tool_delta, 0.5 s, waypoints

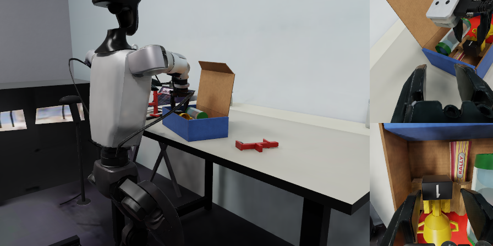R -23 242 1274, -6 98 17, 93 -1 37, 44. L -115 162 1376, 90 32 -28, -40 38 -83, 30. Camera 317, 0 23 97, 100 0 0

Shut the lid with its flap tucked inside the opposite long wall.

R504501443503504500501 L500500500500500500499
